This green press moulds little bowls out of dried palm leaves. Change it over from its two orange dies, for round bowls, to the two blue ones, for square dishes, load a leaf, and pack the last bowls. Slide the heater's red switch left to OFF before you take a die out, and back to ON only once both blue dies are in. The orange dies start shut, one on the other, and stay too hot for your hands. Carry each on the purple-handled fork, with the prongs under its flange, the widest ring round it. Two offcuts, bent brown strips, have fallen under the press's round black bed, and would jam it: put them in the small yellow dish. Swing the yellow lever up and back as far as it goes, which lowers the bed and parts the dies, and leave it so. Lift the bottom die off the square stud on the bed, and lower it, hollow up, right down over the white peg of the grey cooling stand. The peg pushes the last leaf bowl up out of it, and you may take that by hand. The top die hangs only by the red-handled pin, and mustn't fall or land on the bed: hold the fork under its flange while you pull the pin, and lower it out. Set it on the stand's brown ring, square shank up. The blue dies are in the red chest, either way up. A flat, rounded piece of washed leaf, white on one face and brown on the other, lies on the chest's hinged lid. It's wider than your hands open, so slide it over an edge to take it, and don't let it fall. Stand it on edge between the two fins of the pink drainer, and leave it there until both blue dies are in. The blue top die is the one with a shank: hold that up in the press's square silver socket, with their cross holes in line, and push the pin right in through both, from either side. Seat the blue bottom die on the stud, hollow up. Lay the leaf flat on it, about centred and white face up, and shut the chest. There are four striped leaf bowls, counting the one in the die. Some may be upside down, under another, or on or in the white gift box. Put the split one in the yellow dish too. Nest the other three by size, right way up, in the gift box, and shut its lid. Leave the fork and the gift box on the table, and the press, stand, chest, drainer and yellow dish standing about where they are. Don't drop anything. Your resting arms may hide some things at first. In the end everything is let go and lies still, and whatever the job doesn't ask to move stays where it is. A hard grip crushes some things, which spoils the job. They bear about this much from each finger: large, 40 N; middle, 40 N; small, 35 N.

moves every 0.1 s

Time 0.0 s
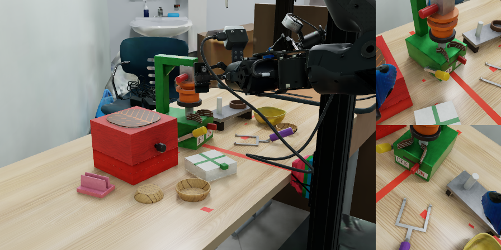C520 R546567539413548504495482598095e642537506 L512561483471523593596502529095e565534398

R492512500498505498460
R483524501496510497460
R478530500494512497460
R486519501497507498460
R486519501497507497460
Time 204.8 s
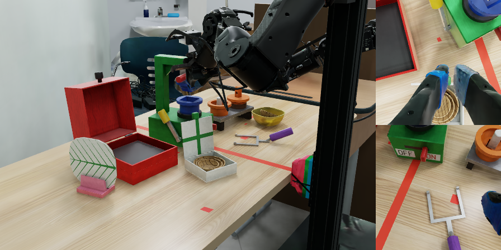C520 R542580529422559523530502595094e637536523 L497575503469582549584500554003e522542426

R521495522501506502500e519484491 L499503499499499500495
R525496527501508502500 L501502499
R517498516501505501500
R514499512501503500500
R513499512501503500500 L501501500500500500504
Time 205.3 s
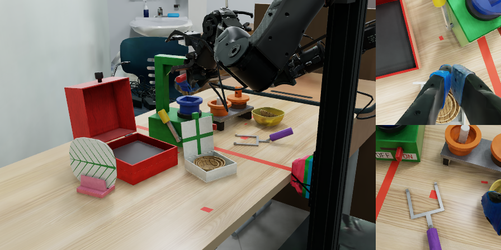C520 R551578539423556531539502592094e644530521 L497576503468582548584500555000e522542426

R513498513502503500500e508491495
R511499510501503500500e507494493
R509500508500503500500
R507500505
R506500505500501501500
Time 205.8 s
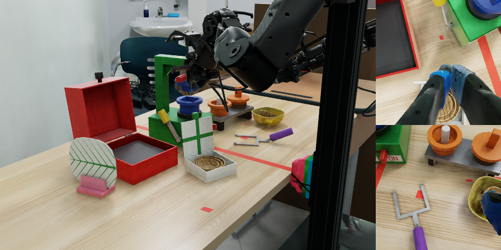C520 R555577544424554536544502590094e646527520 L497576502468582547583500555000e522542426

R506500505
R507501505500501499500
R506501505500502499500
R504500503
R502500501
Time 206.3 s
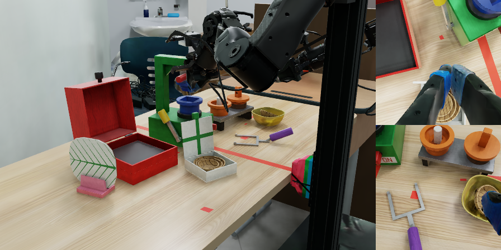C520 R557577546424553537546503589094e647526519 L497576502468582547583500555000e523542426

hold
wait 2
L498512503
L496525506
L498532505
L498531504
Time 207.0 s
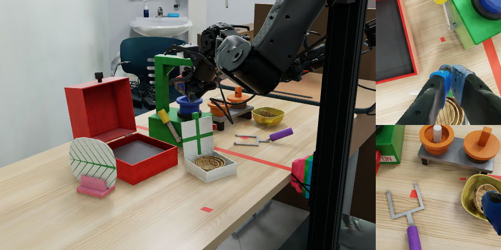C520 R557577546424554537546502589094e647525519 L496583504468582548583501555000e524544427

L504521492
L511512479
L515505474
L517503474
L517503477
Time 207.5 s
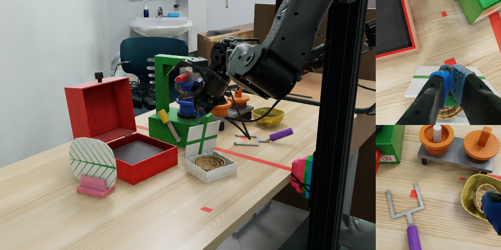C520 R557577546424554537546502589094e647525519 L502590495468582547583501555000e529543418

L516504477
L516509477
L515511478
L515514479
L514515480e515496485
